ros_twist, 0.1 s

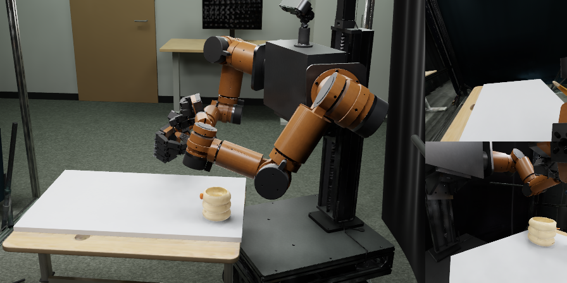R 377 -69 203, -51 86 -3, -64 -35 69, 6, tips -98 -83 140, -81 -91 136, -51 -99 131, -37 -90 42, -19 -109 35. L 421 -56 268, 81 -32 -50, -4 -87 50, 8, tips -96 83 139, -82 94 137, -52 101 133, -37 91 42, -18 109 35. Camera 906 1673 879, -32 -88 -34, -94 35 0

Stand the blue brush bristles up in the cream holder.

right_twist: {linear: {x: 0.000, y: 0.000, z: 0.000}, angular: {x: 0.00, y: 0.00, z: 0.00}}
right_gripper: {position: 0.006}
right_thumb: {thumb_x: 0.000, thumb_y: 0.000, thumb_z: 0.000}
right_index: {index_x: 0.000, index_y: 0.000, index_z: 0.000}
right_middle: {middle_x: 0.000, middle_y: 0.000, middle_z: 0.000}
right_ring: {ring_x: 0.000, ring_y: 0.000, ring_z: 0.000}
right_little: {little_x: 0.000, little_y: 0.000, little_z: 0.000}
left_twist: {linear: {x: 0.000, y: 0.000, z: 0.000}, angular: {x: 0.00, y: 0.00, z: 0.00}}
left_gripper: {position: 0.007}
left_thumb: {thumb_x: 0.000, thumb_y: 0.000, thumb_z: 0.000}
left_index: {index_x: 0.000, index_y: 0.000, index_z: 0.000}
left_middle: {middle_x: 0.000, middle_y: 0.000, middle_z: 0.000}
left_ring: {ring_x: 0.000, ring_y: 0.000, ring_z: 0.000}
left_little: {little_x: 0.000, little_y: 0.000, little_z: 0.000}
